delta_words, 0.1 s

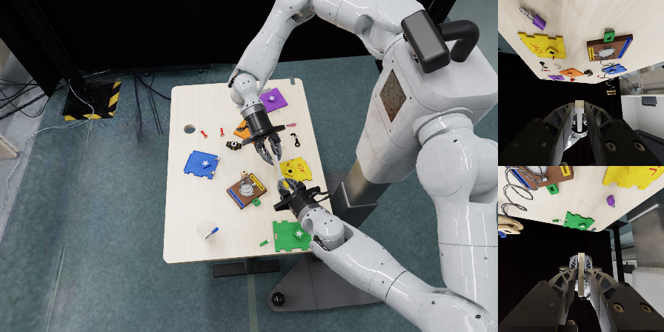R 78 856 522, 40 38 -84, 91 -1 42, 19. L 104 890 465, -38 39 84, -91 1 -42, 15. Camera 1071, 0 86 50, 100 0 0

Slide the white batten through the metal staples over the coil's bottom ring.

R left 4 up 23 away 13 tipaway 0 close 3 L right 0 tipaway 0 close 15
